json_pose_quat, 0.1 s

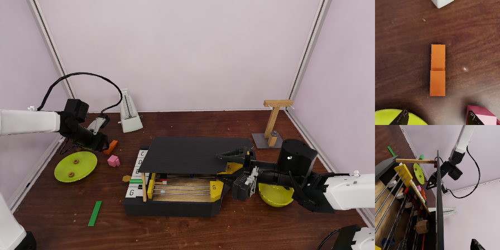R 194 -99 199, 24 97 -7, 33 -2 94, 63. L 424 342 66, 47 -15 -87, -30 -95 1, 61. Camera -163 -8 630, 78 -1 -62, -2 -100 -1
{"right": {"position": [0.194, -0.099, 0.199], "rotation": [0.028, -0.206, -0.700, -0.683], "gripper": 0.063}, "left": {"position": [0.424, 0.342, 0.066], "rotation": [0.042, 0.956, -0.146, 0.251], "gripper": 0.061}}

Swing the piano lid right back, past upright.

{"right": {"position": [0.194, -0.098, 0.201], "rotation": [0.031, -0.212, -0.696, -0.685], "gripper": 0.062}, "left": {"gripper": 0.060}}
